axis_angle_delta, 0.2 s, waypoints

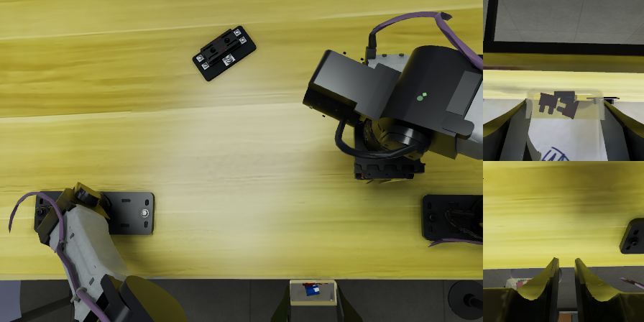R 59 -122 92, -1 -1 -100, 0 -100 1, 15. L -118 -43 40, 50 1 -87, -3 100 -1, 66. Camera -2 -1 697, 13 10 -99, 1 -100 -10

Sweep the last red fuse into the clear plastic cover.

right position: 0.0 0.0 0.0; rotation: 0.11 -0.07 -0.99 0.1; gripper: 1.5
left position: 2.1 -0.4 0.1; rotation: -0.14 0.96 -0.25 3.6; gripper: 2.6
